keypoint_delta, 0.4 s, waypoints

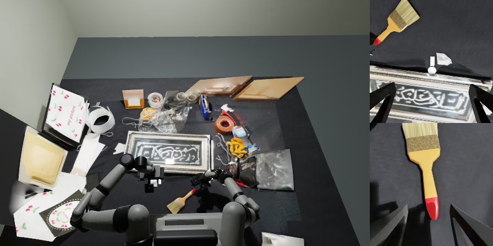R 72 1405 449, -57 74 -36, -52 2 85, 53. L -168 1187 436, 4 100 -3, -100 4 -5, 89. Camera 1462, 0 83 56, 100 -1 0

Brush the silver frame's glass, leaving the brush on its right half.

R487543496501500497497499505
